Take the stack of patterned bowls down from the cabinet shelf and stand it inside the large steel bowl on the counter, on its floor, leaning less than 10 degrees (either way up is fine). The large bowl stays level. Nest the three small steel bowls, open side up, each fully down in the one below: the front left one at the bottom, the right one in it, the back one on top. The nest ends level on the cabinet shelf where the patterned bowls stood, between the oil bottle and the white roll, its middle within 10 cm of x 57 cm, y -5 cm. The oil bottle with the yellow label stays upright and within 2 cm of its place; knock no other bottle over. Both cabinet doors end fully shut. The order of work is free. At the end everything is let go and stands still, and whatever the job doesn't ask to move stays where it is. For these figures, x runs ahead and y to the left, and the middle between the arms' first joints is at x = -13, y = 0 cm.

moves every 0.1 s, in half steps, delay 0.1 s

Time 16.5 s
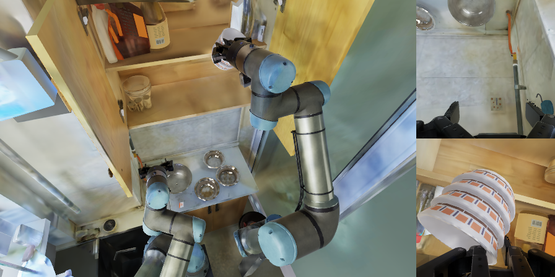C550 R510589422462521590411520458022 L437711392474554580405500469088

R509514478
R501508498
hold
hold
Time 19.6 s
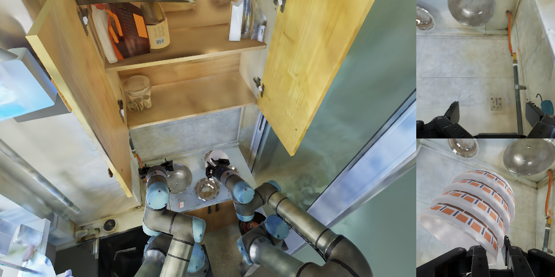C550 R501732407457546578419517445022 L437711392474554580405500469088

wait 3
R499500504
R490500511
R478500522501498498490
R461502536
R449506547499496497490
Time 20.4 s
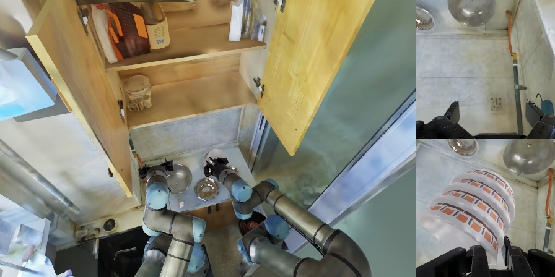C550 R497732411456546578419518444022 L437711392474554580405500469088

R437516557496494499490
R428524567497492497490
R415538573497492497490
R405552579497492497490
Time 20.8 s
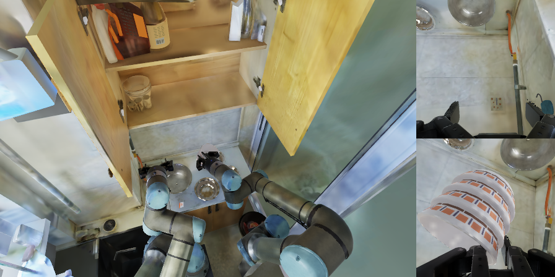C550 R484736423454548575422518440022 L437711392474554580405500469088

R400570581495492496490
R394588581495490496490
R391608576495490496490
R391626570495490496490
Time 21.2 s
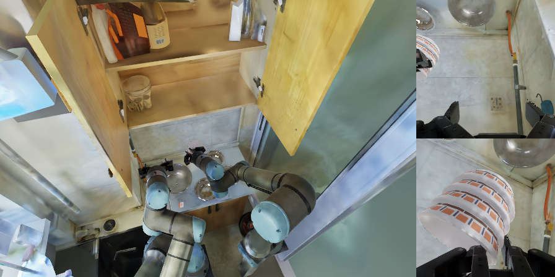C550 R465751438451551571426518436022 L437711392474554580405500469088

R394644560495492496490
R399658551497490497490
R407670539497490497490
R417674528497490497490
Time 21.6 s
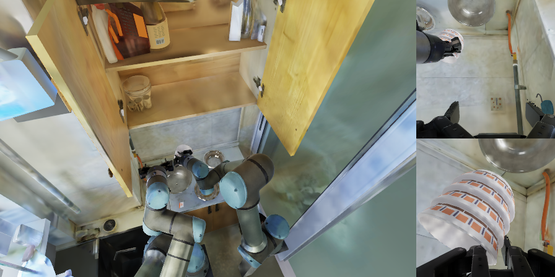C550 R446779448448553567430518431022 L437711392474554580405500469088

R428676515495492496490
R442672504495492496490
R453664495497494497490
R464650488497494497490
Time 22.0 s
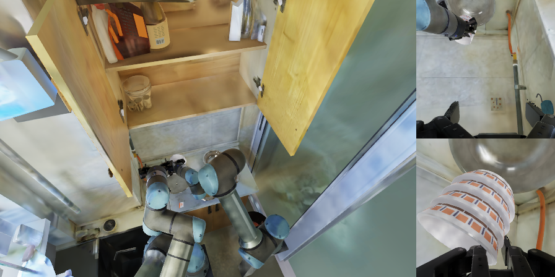C550 R435810450446556563434517427022 L437711392474554580405500469088

R473632485499494497490
R482608484
R488582486498496499490
R493548489
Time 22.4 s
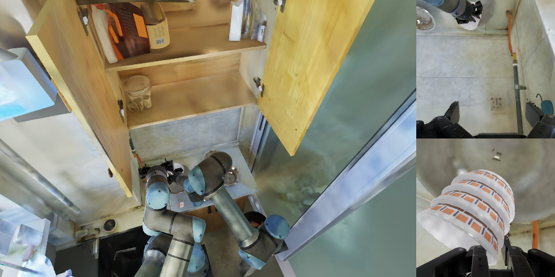C550 R431831447445557561436517425022 L437711392474554580405500469088

R497520495
R501504498
hold
hold
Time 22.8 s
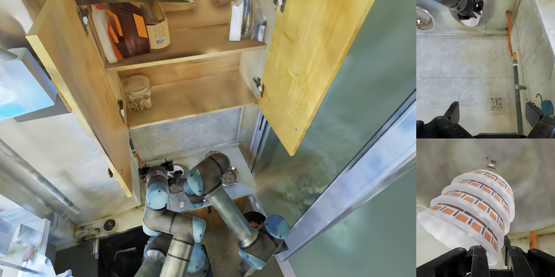C550 R430833447444558560436517425022 L437711392474554580405500469088

hold
R501508498502496494490
R499514496505494491490
R498526493507488483490
R496530492510486482490
R497526495507488483490
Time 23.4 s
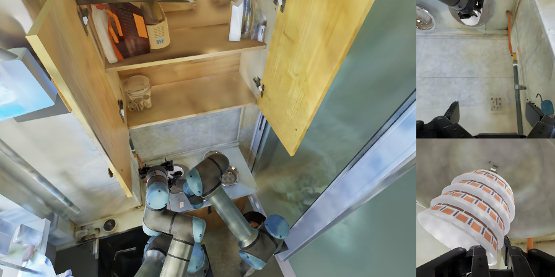C550 R430837446446560559443525422022 L437711392474554580405500469088

R496524492507488483490
R496526492508486482490
R496526492507486483490
R497526495507486485490
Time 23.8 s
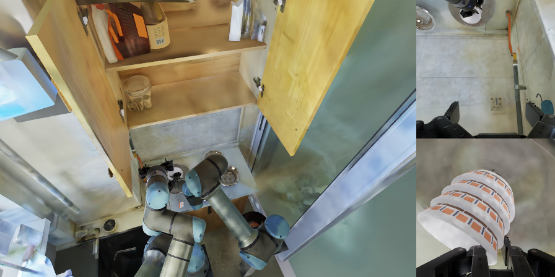C550 R430842444447562558453535419022 L437711392474554580405500469088

R497528495507486485490
R497522495506490489490
R499518497502496494490
R500516500
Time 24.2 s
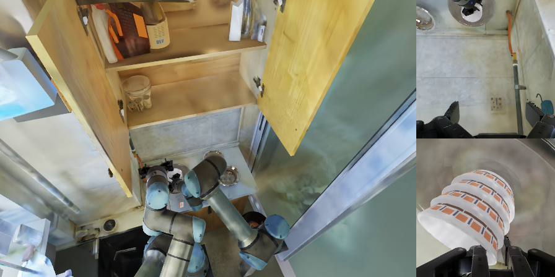C550 R429846443448564556460540418022 L437711392474554580405500469088

R500516500
R500512500
R500506500501500498514
R501506498501500498512
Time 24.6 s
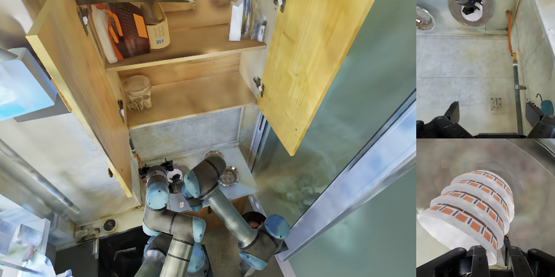C550 R429847443448564557460541418022 L437711392474554580405500469088

R503506499501500498512
R503504499500500500505
R505496497
R506486494
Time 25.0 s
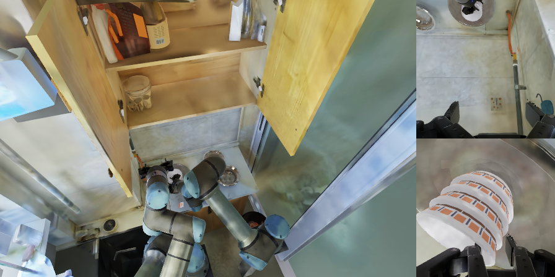C550 R429848443448564557461541418034 L437711392474554580405500469088

R513464487
R517448480
R535430478500500500508
R549420480500500500508
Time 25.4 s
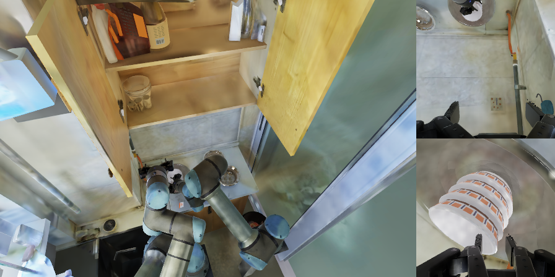C550 R433840440448564557461541418034 L437711392474554580405500469088

R566412490500500500507
R575412497
R565430500
R549446499
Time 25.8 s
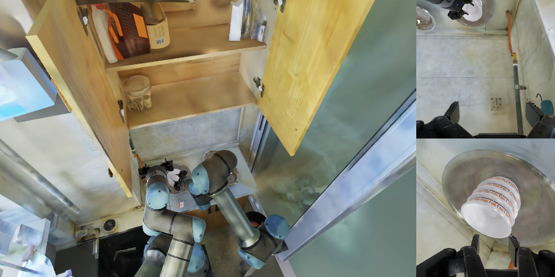C550 R446825438449565556461541418042 L437711392474554580405500469088

R523474501
R510486501
hold
hold
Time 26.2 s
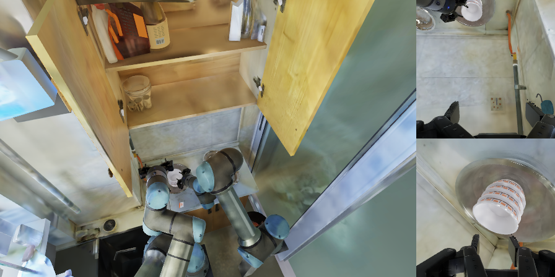C550 R449822438448564557461541418042 L437711392474554580405500469088

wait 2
R501500503
R505502504497504503500
R513506504494508506500
R522514505491516510500
R529520507488520511500
R537524510486526512500
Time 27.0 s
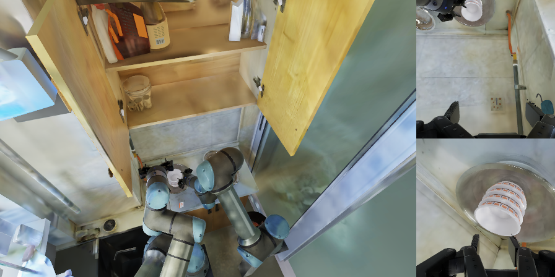C550 R452823439450564558452535419042 L437711392474554580405500469088

R544526512483528513500
R551528512480534517500
R556532514479538520500
R561534513476542522500
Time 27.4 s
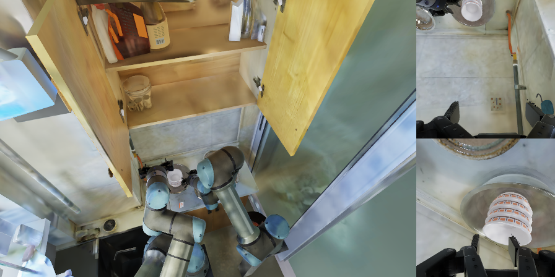C550 R460828442455566560433519428042 L437711392474554580405500469088

R565534513476544524500
R568534510475548526500
R573536509476550528500
R575536508476552528500
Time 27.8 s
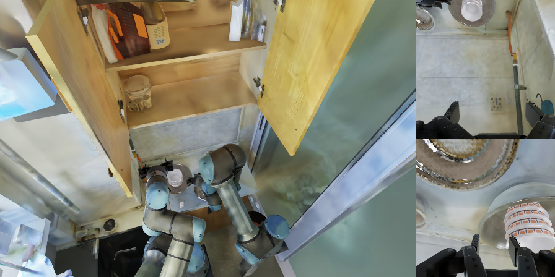C550 R473834444462569562413497450042 L437711392474554580405500469088

R578534506477554531500
R577534502477558531500
R580534501477558531500
R580532499479560533500
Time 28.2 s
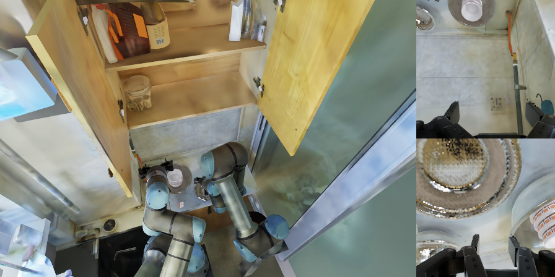C550 R487839445471571564405474485042 L437711392474554580405500469088

R581530497481560534500
R578528492481560534500
R577526489481558532500
R575524489483560532500
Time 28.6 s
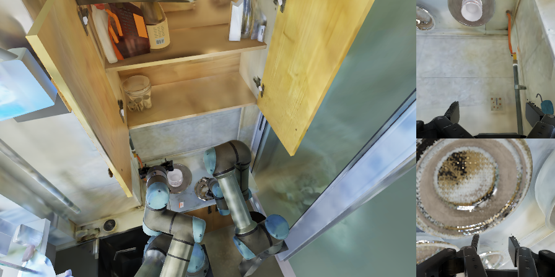C550 R501844444479574564415454525042 L437711392474554580405500469088

R573524488486560531500
R571520487488558532500
R568518484490554530500
R564516483491554529500
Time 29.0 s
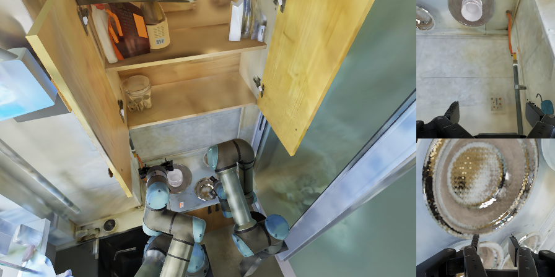C550 R514847442488575565441442557042 L437711392474554580405500469088

R560516484491552527500
R556514484492548525500
R552512483494544523500
R545510483496540520500
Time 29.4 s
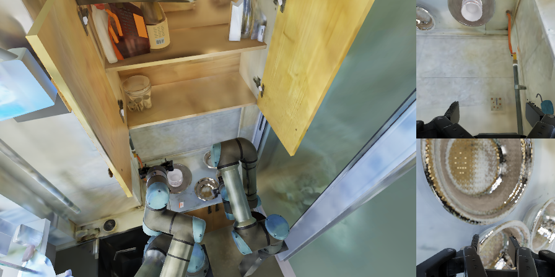C550 R525850439496577563472438573042 L437711392474554580405500469088

R541508484496538518500
R536506486495532515500
R530506486498528514500
R524506491498522512500
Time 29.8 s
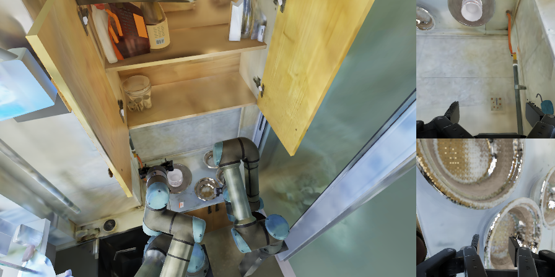C550 R531850436501578562495438578042 L437711392474554580405500469088

R517504493499516508500
R512504495499508504500
R504502495
R501502496
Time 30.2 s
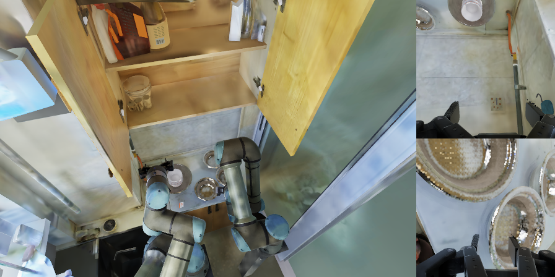C550 R534851436502578562503438578042 L437711392474554580405500469088

R501502498
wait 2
R501506503
R500510506
R502516513
R501520517
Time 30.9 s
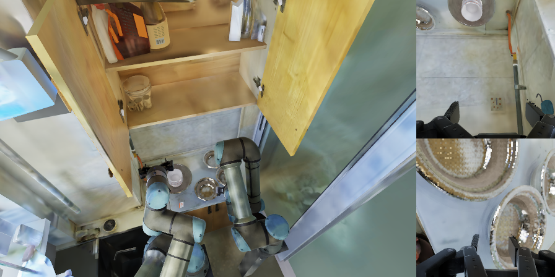C550 R534852437502578562503438578042 L437711392474554580405500469088

R502524520
R502526520497502501500
R502526520497502501495
R501526521497500501495
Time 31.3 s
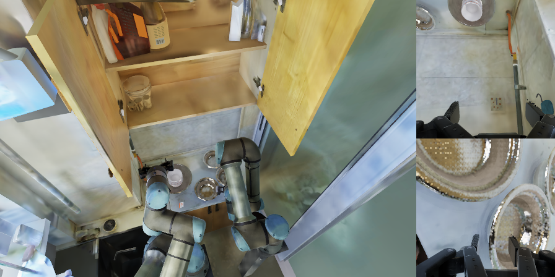C550 R534856440503579561504439579041 L437711392474554580405500469088

R500524519500500500495
R503520516
R501512509
R501506504
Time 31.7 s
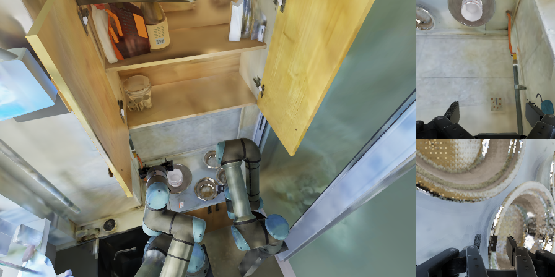C550 R535860443503579561504439579036 L437711392474554580405500469088

R500504500500500500464
R500504500500500500464
R500502500500500500466
R500500500500500500482
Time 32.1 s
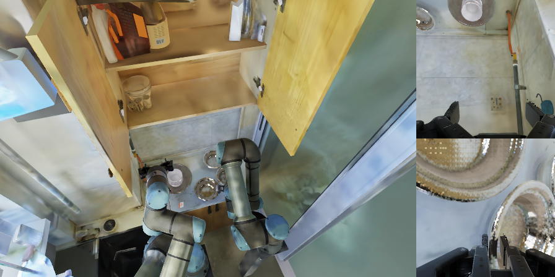C550 R534860444503579561504438579012 L437711392474554580405500469088

R500500500500500500488
R500500500500500500488
R500478500500500500488
R500458500
R488420492
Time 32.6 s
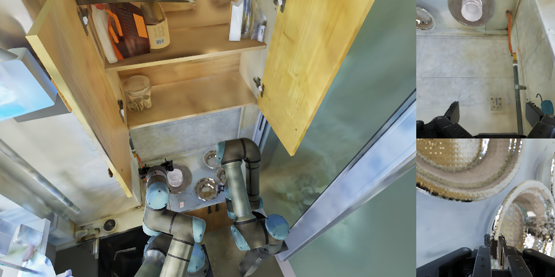C550 R535857443503579561504439579012 L437711392474554580405500469088

R477402486
R455394471
R441404462
R441428462
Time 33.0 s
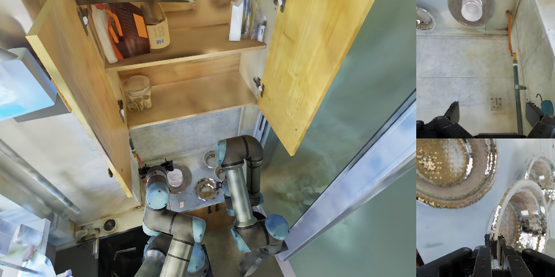C550 R528840439503579561504439579011 L437711392474554580405500469088

R454444473
R477474486
R491486495
hold
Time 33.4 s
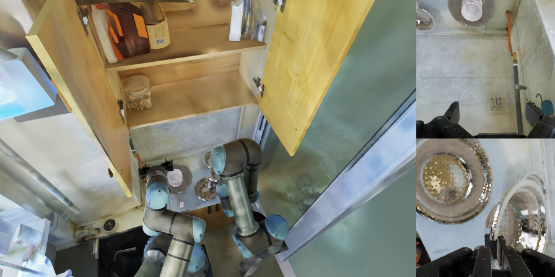C550 R522833435503579561504439579011 L437711392474554580405500469088

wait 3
R484504491497500501490
R443516467
R395528434494500500490
R370534409
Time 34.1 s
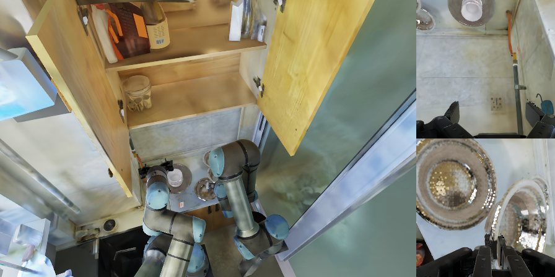C550 R513835430502580560504440580011 L437711392474554580405500469088

R380528404
R416516429
R461508464
R490502491
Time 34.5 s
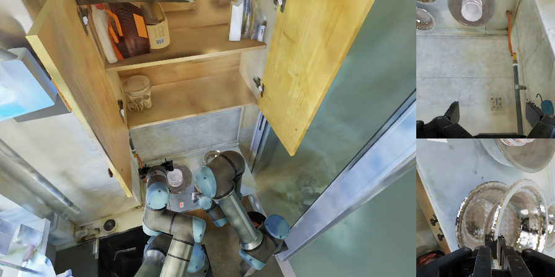C550 R496839416502581559504441581011 L437711392474554580405500469088

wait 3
R500508500
R500514500
R500524500
R500528500
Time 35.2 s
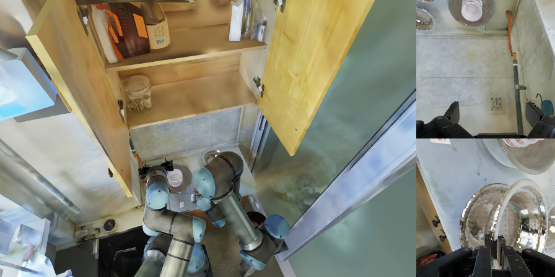C550 R496841416503581559504441581011 L437711392474554580405500469088

R500526500
R501526498
R503528499
R503524499
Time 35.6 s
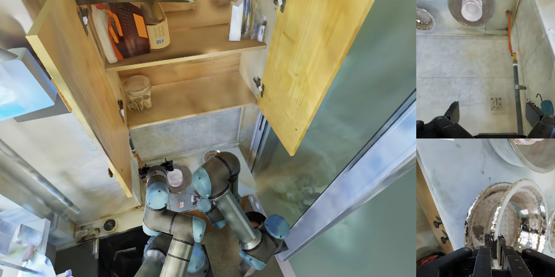C550 R496846416503581559504441581011 L437711392474554580405500469088

R500524500
R500526500498500499490
R500524500
R500520500
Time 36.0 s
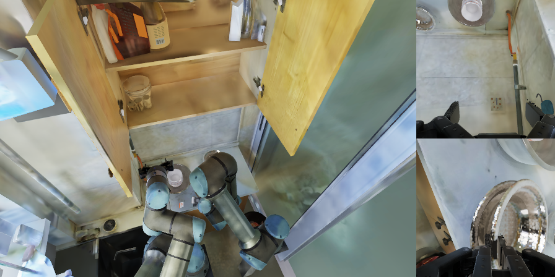C550 R497851416503581558504442581011 L437711392474554580405500469088

R500516500
R501510504500500500515
R500500506500500500515
R500498506500500500515
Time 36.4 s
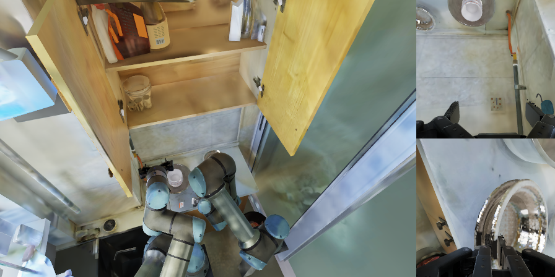C550 R497853416503581558504442581020 L437711392474554580405500469088

R499498504500500500506
R499492496
R499484489
R499462477500500500508
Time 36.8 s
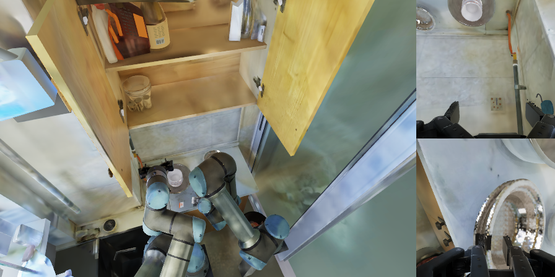C550 R497851416503581558504442581026 L437711392474554580405500469088

R499448472500500500508
R506428496500498500515
R511420525500500500508
R514430542500500500507
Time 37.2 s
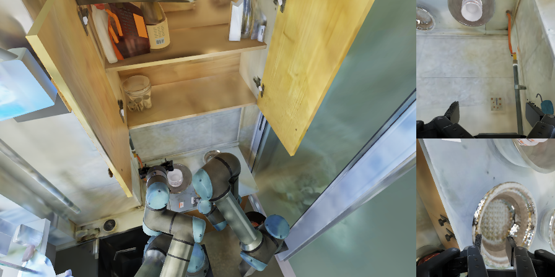C550 R498840415503581558503442581042 L437711392474554580405500469088

R510448541
R507476525
R503490511
hold
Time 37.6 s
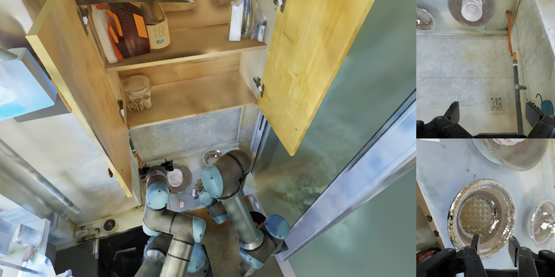C550 R499833420503581558503442581042 L437711392474554580405500469088

hold
R499506515
R498520552497494501500
R501538606497490501500
R513554654499486502500
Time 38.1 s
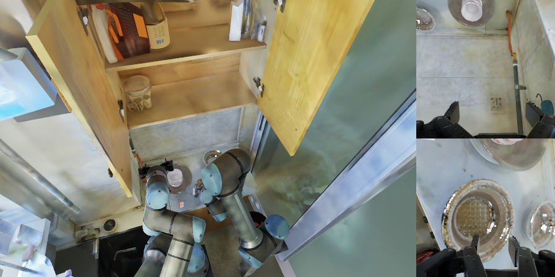C550 R499836428501582557501443582042 L437711392474554580405500469088

R531562683501484503500
R552564689504482501500
R565558675506482500500
R568548642509486499500
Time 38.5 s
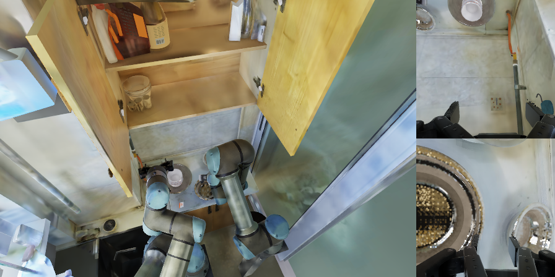C550 R506847462494581559493441580042 L437711392474554580405500469088

R551530590506492500500
R525514540
R506504508
hold
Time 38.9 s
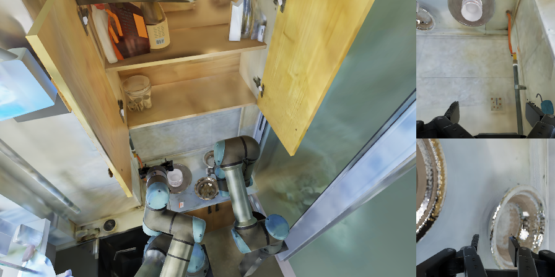C550 R513851473492579561490438578042 L437711392474554580405500469088

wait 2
R499506504
R498510508
R498518514
R496524518
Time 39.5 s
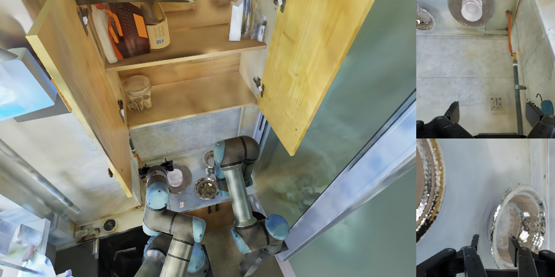C550 R512852475492579561490438578042 L437711392474554580405500469088

R498520514
R498520514501498498500
R498522514
R498520514
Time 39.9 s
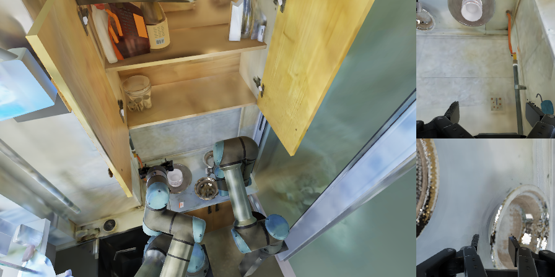C550 R512857477492579561489438578042 L437711392474554580405500469088

R498518514500500500494
R499520515500500500494
R498518512500500500495
R500510506
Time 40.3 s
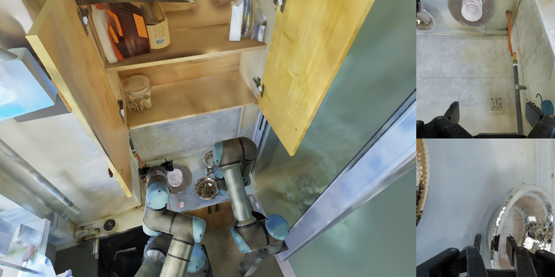C550 R511860480492578561489438578036 L437711392474554580405500469088

R499502502500500500464
R500502500498500499464
R500502500498500499466
R500500500500500500482
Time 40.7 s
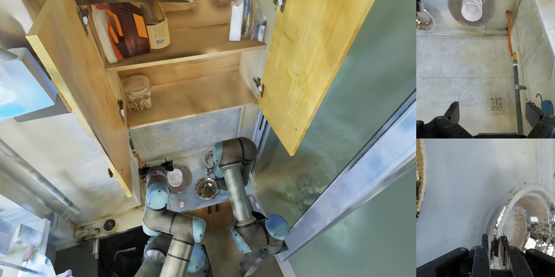C550 R511860480492579561489439578014 L437711392474554580405500469088

R500500500500500500486
R500500500500500500486
R500480500500500500486
R500458500
